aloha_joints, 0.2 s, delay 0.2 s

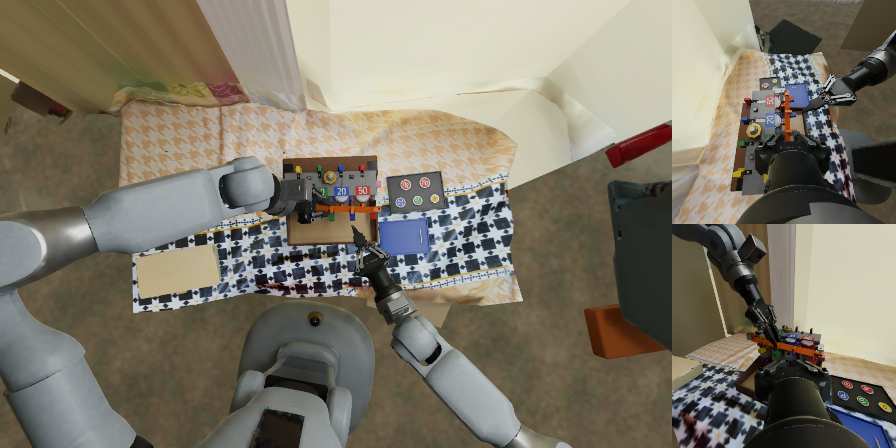R joints -53 31 -29 119 46 0 17, 458 -66 166, 78 57 -27, 59 -81 -1, 0. L joints -41 -58 102 -93 -80 24 26, 492 -2 172, 8 -50 -86, -99 -16 0, 19. Camera 364 -40 1082, 10 2 -99, 18 -98 0
[-0.713, -1.010, 1.774, -1.630, -1.404, 0.427, 0.455, 0.18, -0.918, 0.540, -0.501, 2.074, 0.799, 0.004, 0.302, 0.00]

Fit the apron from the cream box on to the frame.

[-0.742, -1.032, 1.817, -1.633, -1.454, 0.405, 0.432, 0.00, -0.891, 0.567, -0.495, 2.046, 0.809, -0.015, 0.286, 0.00]
